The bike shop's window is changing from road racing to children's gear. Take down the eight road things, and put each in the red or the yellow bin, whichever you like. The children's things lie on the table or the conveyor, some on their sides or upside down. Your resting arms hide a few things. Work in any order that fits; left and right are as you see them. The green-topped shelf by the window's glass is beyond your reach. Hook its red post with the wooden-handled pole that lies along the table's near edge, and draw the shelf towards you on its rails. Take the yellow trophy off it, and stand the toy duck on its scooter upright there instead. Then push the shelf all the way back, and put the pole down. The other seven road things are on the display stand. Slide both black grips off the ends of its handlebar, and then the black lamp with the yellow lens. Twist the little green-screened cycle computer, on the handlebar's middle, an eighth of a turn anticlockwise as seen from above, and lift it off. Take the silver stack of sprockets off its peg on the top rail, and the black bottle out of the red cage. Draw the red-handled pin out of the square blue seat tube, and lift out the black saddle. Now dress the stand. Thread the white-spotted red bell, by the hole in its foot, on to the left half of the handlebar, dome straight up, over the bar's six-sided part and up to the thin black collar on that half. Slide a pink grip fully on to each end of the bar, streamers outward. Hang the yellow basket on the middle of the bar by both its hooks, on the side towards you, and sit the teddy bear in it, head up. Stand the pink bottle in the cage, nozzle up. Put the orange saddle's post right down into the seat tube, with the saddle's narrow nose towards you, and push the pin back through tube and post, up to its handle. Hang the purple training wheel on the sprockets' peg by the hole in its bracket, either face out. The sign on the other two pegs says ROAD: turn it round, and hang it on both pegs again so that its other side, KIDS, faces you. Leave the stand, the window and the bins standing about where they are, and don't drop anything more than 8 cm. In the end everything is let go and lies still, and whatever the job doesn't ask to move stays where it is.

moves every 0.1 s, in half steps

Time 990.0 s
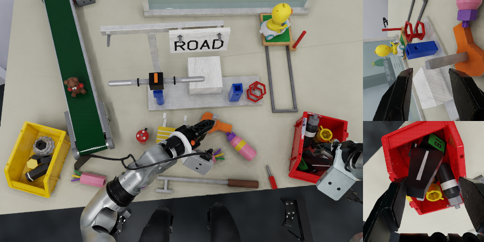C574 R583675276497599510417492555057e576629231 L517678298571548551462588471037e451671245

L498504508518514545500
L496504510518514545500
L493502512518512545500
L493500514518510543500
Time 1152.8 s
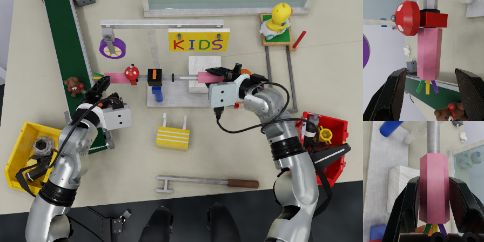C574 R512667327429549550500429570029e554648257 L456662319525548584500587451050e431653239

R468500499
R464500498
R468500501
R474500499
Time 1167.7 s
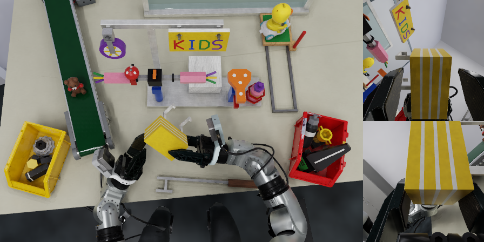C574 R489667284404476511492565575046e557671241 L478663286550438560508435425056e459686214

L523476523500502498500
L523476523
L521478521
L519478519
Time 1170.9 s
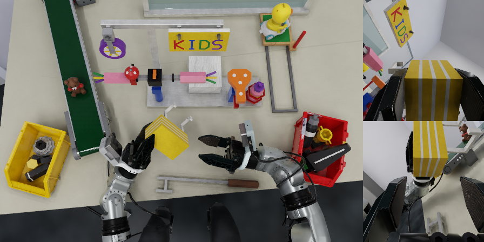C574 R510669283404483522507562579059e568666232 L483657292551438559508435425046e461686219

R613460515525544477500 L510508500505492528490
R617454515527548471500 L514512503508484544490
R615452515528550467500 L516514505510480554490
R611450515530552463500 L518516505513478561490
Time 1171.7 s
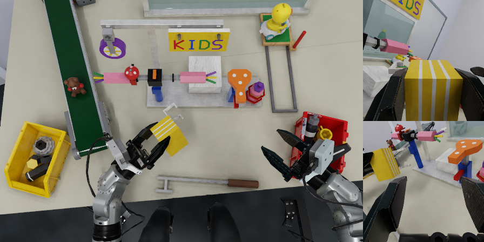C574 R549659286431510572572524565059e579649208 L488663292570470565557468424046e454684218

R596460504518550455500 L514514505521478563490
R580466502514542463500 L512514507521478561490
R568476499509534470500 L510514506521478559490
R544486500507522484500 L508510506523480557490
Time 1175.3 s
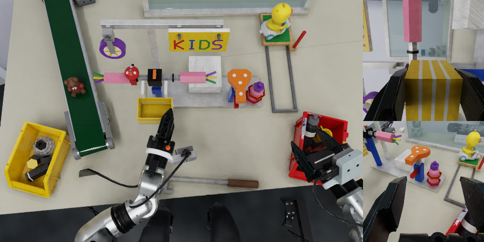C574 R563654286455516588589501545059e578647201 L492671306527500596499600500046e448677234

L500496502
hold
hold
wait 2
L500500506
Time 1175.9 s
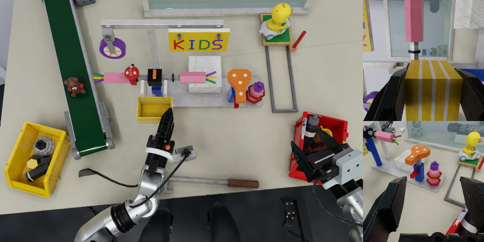C574 R563654286455516588589501545059e578647201 L492671306527500596499600501046e448677234

L499500514
L501502522
L503504528
L501504532
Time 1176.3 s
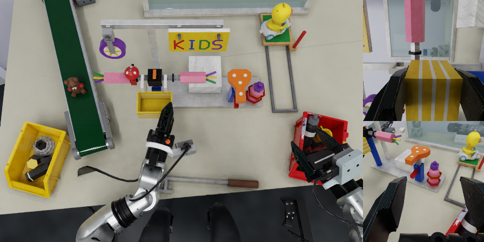C574 R563654286455516588589501545059e578647201 L492670310527499596499600501046e449676236

L501504532
L499504522
L499512512
L500516506
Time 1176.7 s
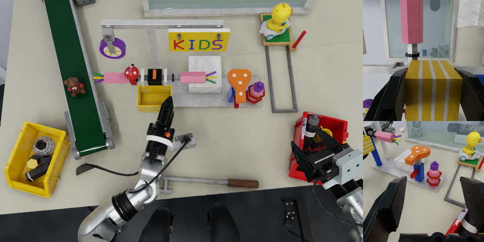C574 R563654286455516588589501545059e578647201 L492671314527499596499600501046e450676238

L500518504
L500522502
L500522500
L500522500
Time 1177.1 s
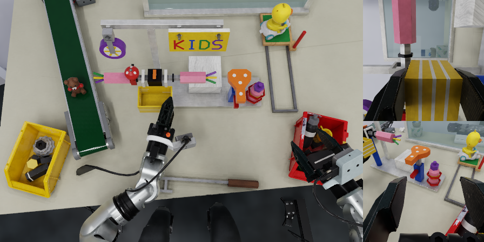C574 R563654286455516588589501545059e578647201 L492674314527499596499600502046e450676238

L500518500
L500514500
L500512500494500498490
L500512500494500498490
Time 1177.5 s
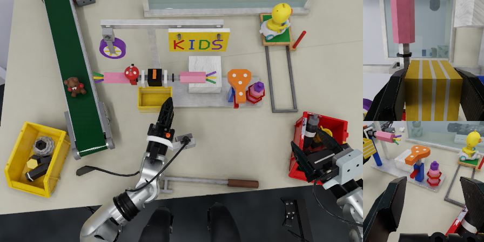C574 R563654286455516588589501545059e578647201 L492674314527497596499600503046e451676237

L500512500494500500490
L500510500
hold
hold
hold
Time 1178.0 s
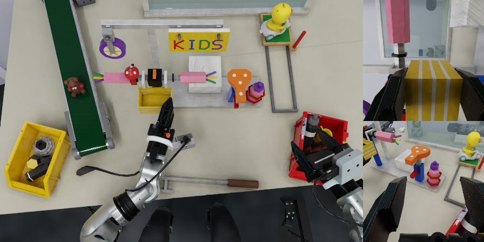C574 R563654286455516588589501545059e578647201 L491676314527500596499600500046e451677237

L502502498498500500520
L502502498500500500520
L502500498500500500515
hold
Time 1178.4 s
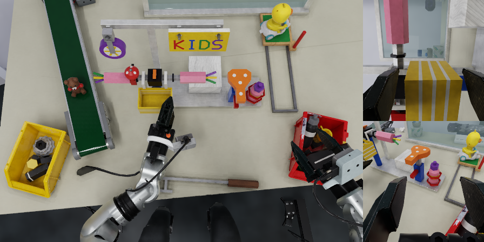C574 R563654286455516588589501545059e578647201 L492676314527500596499600500065e450677237

hold
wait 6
L495500482
L490500461
L486498445500504502500
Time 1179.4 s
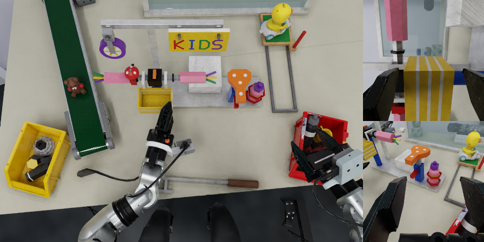C574 R563654286455516588589501545059e578647201 L491677310527501596499600499066e448677234

L483494441502506506500
L490492454503516516500
L496492466503524526500
L497496478498528534500
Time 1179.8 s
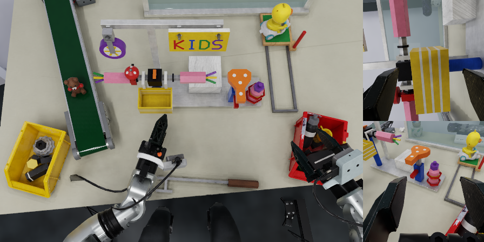C574 R563654286455516588589501545059e578647201 L488676302535504594487599501066e440673230

L499500482494528536500
L492500492492524538500
L488502495492522540500
L484500497492522542500
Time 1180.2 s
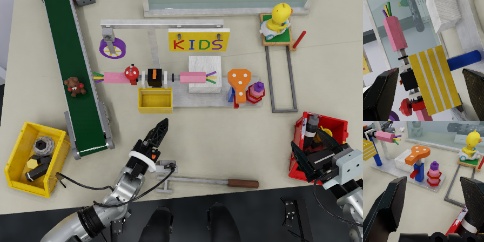C574 R563654286455516588589501545059e578647201 L486676300547517587463593502066e432664230

L480500497492520544500
L478496497494520544500
L476494499496518544500
L472490501498516544500
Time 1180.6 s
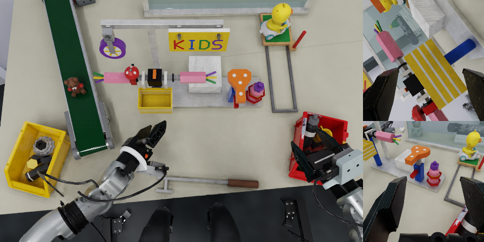C574 R563654286455516588589501545059e578647201 L483675299551532580439579507066e428653231

L466488502498514546500
L458484508500510544495
L449478516502506544495
L437472527504498540500
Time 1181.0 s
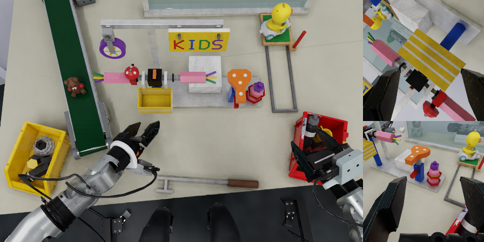C574 R563654286455516588589501545059e578647201 L477672300547545576420559514062e426645231

L428466537506494540500
L408466548502484538500
L395466555500476538500
L381478555496470538500
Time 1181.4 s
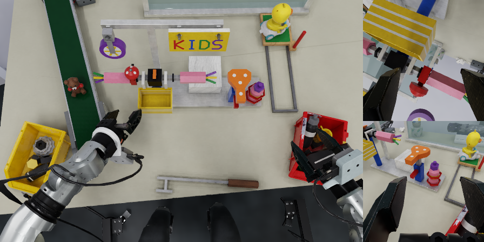C574 R563654286455516588589501545059e578647201 L464667307530553579408538509061e426639233

L378490550492468540500
L380502543488468540500
L386506537486470537500
L395506529487470529500
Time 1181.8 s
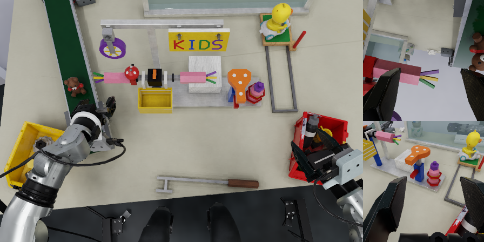C574 R563654286455516588589501545059e578647201 L447668314505562578401515494061e428637237

L405506526487470525500
L417500526489468518500
L429498527493470512500
L435494527498470508500
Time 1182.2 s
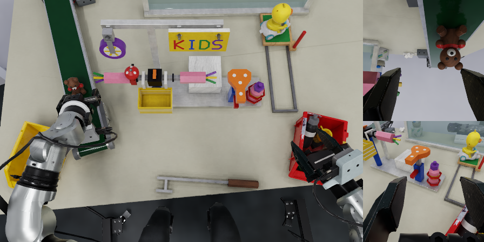C574 R563654286455516588589501545059e578647201 L436670319487567573402503479061e431637243

L443494527498470506500
L461490518500478502500
L470488507502486500500
L482488501502492498500
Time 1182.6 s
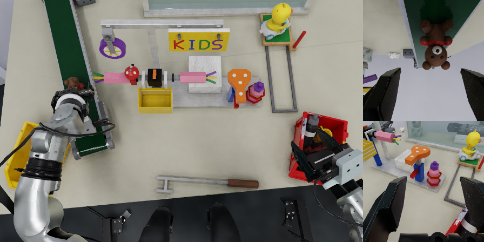C574 R563654286455516588589501545059e578647201 L432670322478567571404500471061e434637246

L486488501504494498500
L486488501504494498500
L490486502504496496500
L490490502
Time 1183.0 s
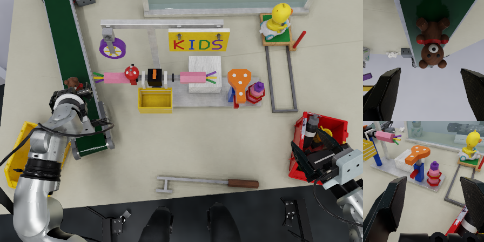C574 R563654286455516588589501545059e578647201 L430670322477567571405500470061e433637246

L496490502
L498494502
hold
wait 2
L496508510494500498500
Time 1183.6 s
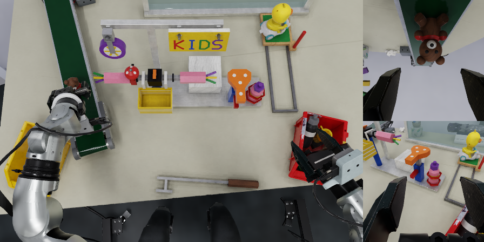C574 R563654286455516588589501545059e578647201 L430669322478567571405502469061e434637246

L491518520490498498500
L489522514488498499500
L482528509490496502500
L487524511492498502500
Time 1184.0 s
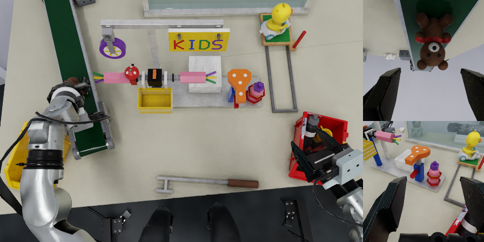C574 R563654286455516588589501545059e578647201 L429671325479570568405503468061e438636250

L491524514494500502500
L490516506
L488516503
L496516508
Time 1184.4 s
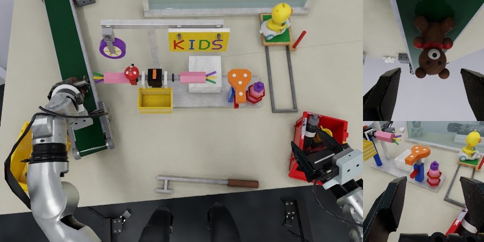C574 R563654286455516588589501545059e578647201 L428673327480571567405503468061e441637253

L494516510
L493514512
L492514510
L492510504498500506463
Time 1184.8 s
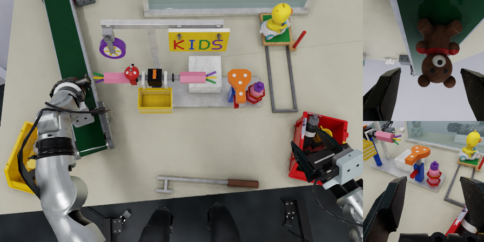C574 R563654286455516588589501545059e578647201 L428675329480572567405504468055e444637256

L494506500498500506463
L496502500498500504476
L496502500498500504490
L496502498498500504490
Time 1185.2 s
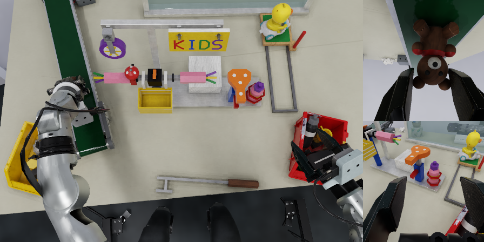C574 R563654286455516588589501545059e578647201 L427675329480572567406504467035e445637256

L498504498498502504490
hold
L498504498
hold
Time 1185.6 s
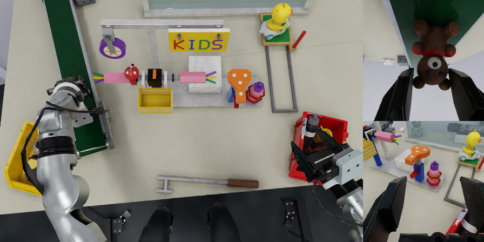C574 R563654286455516588589501545059e578647201 L428676329479572567405502468035e445637256

hold
hold
hold
L498482500
L500462500
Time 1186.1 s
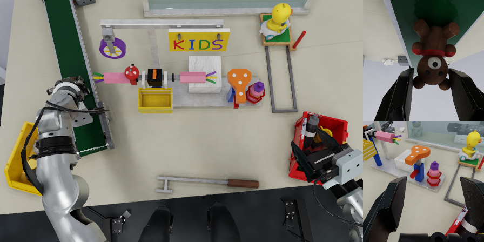C574 R563654286455516588589501545059e578647201 L427674329479572566405502468035e445636256

L503440488496496498490
L505434474492494496490
L528440459484502497490
L548446450480508501490
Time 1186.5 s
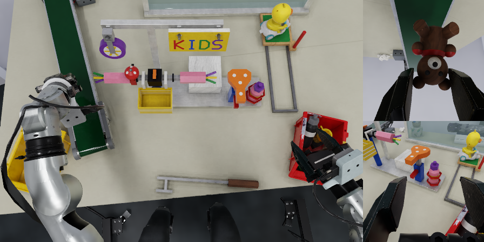C574 R563654286455516588589501545059e578647201 L427663324476575561406498465035e444629255

L576456449478522507490
L588460452480532509490
L612462463488540503490
L624466470496542498490
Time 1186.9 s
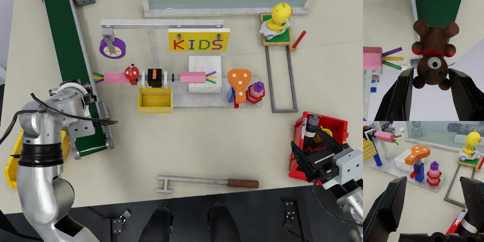C574 R563654286455516588589501545059e578647201 L441657316480581556402489481035e442627252

L637470480505540488490
L641478486507538484490
L638484492511530482490
L636492496513524483490
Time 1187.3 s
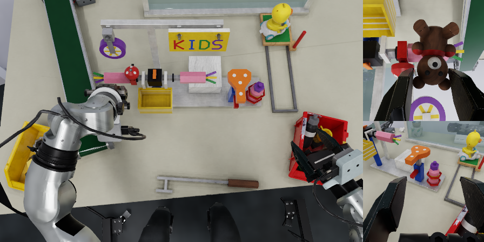C574 R563654286455516588589501545059e578647201 L463655314496579561400495500035e442628253

L618502505515512487490
L604508513517506489490
L575508519520496493490
L553508522522492497490
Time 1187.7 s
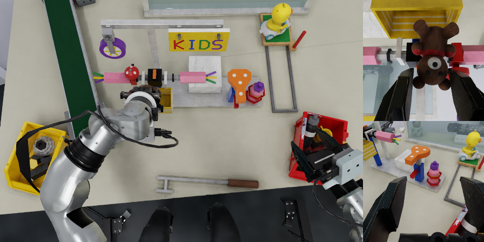C574 R563654286455516588589501545059e578647201 L479658316502574567400499504035e446632257

L531500517516494497490
L512494511510496496490
L504490504
L506492502
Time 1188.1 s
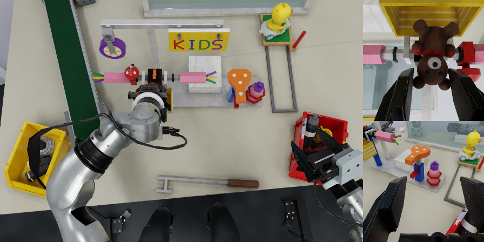C574 R563654286455516588589501545059e578647201 L481658317500571571400499501035e448634258

L504492502
L504492502
L504494500
L502494500
L502496500
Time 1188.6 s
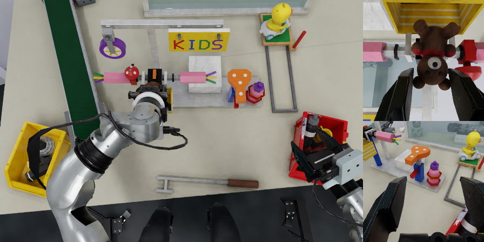C574 R563654286455516588589501545059e578647201 L482658317501570571400500501035e448634258

hold
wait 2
L502502500500500498490
L502502500500500494490
L502508500500500492490
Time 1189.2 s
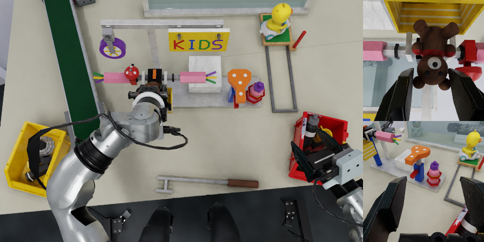C574 R563654286455516588589501545059e578647201 L482658317502570571400501501035e447635257

L502510500500500492490
L500520500
L500526500
L498520500
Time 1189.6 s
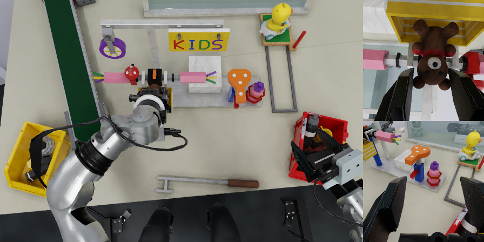C574 R563654286455516588589501545059e578647201 L482662317504570571400504501035e446637257

L498518502
L498520500
L498524500
L500518500
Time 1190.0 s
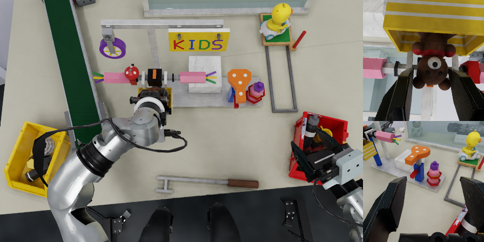C574 R563654286455516588589501545059e578647201 L482665317504570572400505501035e446639257

L498516500
L500516500
L500520500
L500518500
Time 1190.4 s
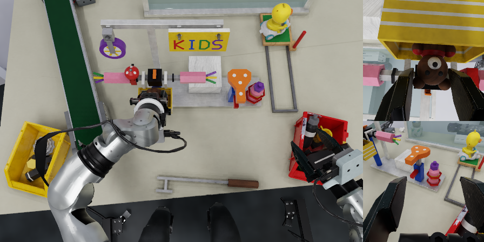C574 R563654286455516588589501545059e578647201 L482667317503570572400505500035e446640257

L502514498
L502508498
L502504498
L502504498
L502504498
L502504498
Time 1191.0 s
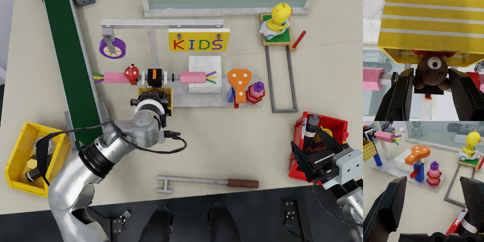C574 R563654286455516588589501545059e578647201 L482668317503570572400504501035e446641256

hold
hold
hold
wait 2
L500500500500502500520
